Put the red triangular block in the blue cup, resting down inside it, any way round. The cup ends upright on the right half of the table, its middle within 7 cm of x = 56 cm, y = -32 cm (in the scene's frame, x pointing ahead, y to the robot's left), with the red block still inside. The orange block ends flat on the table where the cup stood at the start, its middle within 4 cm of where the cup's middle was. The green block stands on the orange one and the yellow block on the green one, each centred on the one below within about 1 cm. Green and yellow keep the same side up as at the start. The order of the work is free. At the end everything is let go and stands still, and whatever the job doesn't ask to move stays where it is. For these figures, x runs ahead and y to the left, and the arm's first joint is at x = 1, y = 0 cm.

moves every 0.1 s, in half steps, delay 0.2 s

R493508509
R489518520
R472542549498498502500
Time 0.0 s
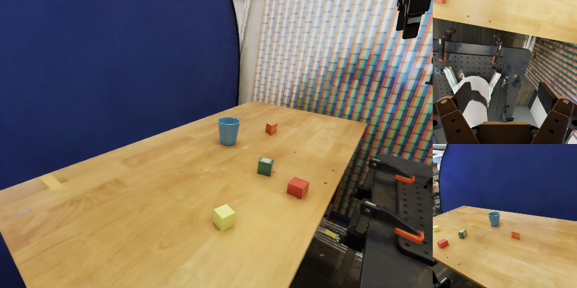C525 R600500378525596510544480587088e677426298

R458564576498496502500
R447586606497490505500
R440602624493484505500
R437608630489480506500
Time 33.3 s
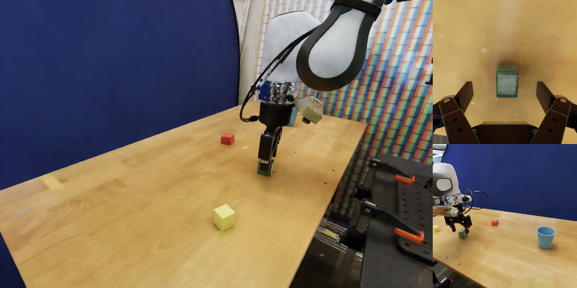C525 R539579379500600500543500590079e601422351

R492512512500500500460
R495510509500500500460
R497508505500500500460
R498504500500498500467
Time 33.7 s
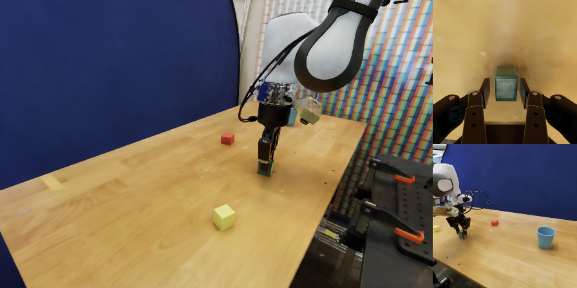C525 R538579380500600500543500590038e600422352

R500502498500498500472
R502502498500498500472
R502486498500498500472
R502472498
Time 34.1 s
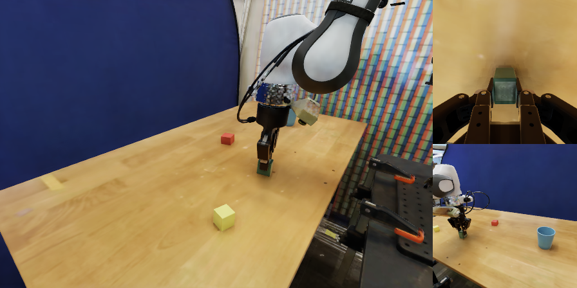C525 R538580381500600500543500590027e599423352

R496452511
R490432526
R473422567
R459416606
R447428641
R437444659
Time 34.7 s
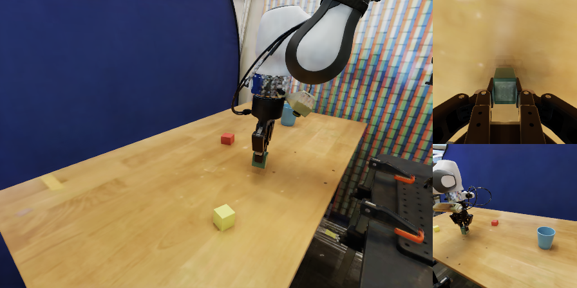C525 R532573388499600502543499590027e601422353

R434466653495500497490
R431486643493500497490
R435504620491498497490
R438514604491498497490
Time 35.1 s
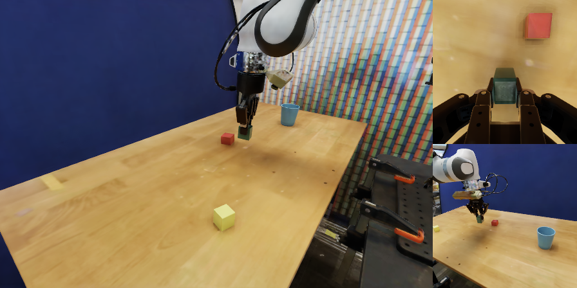C525 R524565413499600504543497590027e599426359

R452526575491498497490
R462532553491500497490
R476530526492500499490
R486524511492500499490
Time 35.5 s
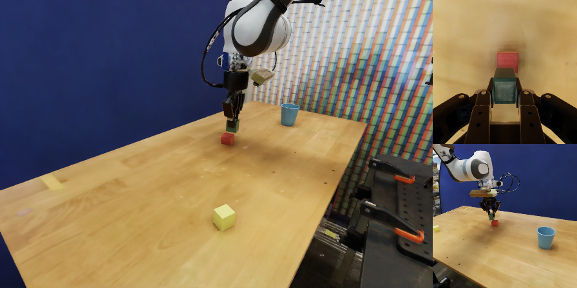C525 R517568427500600503543497590027e593433366

R492508501492500499490
R497496496494500499490
R501496494494500499490
R503496491494500499490
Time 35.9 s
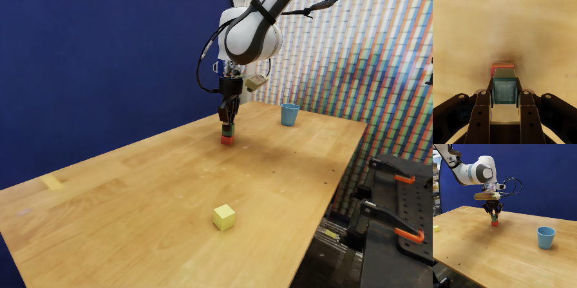C525 R514572429500600503543497590027e591438369

R503496491494500499490
R503496491494500499490
R503496491494500499490
R503496493
R501498496
